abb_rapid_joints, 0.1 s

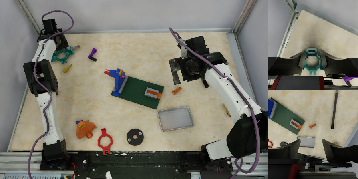R joints 17 81 74 -51 1 0, 317 -218 181, 49 14 -86, 26 -96 0, 86. L joints 10 150 131 -27 -10 -11, 632 436 30, 64 29 -71, 41 -91 0, 56. Camera -167 -35 953, 49 4 -87, 1 -100 -4
T_ROB_R: MoveAbsJ [16.5,81.0,73.7,-51.3,1.4,0.3], vmax, fine, tool0;
T_ROB_R: g_MoveTo 86.0;
T_ROB_L: MoveAbsJ [9.9,149.7,131.2,-27.4,-10.2,-10.5], vmax, fine, tool0;
T_ROB_L: g_MoveTo 55.8;

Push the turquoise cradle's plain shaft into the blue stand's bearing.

T_ROB_L: MoveAbsJ [10.0,149.7,131.3,-27.1,-10.6,-10.8], vmax, fine, tool0;
T_ROB_L: g_MoveTo 56.0;
